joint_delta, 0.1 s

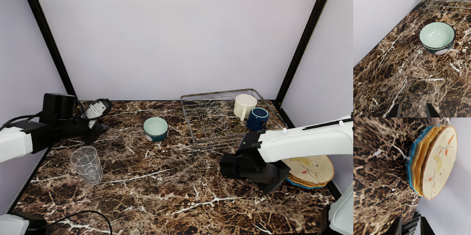R joints 60 95 55 -81 40 40, 178 -314 110, 34 -67 -66, 35 -56 75, 23. L joints -17 66 43 -12 8 32, 335 272 192, 72 -37 -58, -64 -69 -35, 32. Camera -179 20 667, 76 -1 -65, -1 -100 0

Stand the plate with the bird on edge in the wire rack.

R480492491533536482499 L500500500500500500501
